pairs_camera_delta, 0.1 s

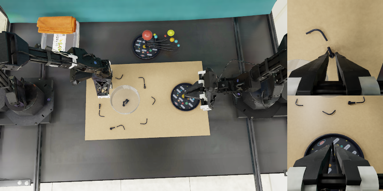R 175 -7 1058, -86 16 49, 0 -95 30, 1. L -155 -44 1106, 3 29 96, -1 -96 29, 9. Camera 1066, -1 -29 -96

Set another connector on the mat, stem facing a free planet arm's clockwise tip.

R: rotation rx=+0.0 ry=+0.1 rz=+0.0 grip=-1 | L: position x=-4 y=+3 z=+4 rotation rx=-0.1 ry=-0.5 rz=-0.3 grip=-7
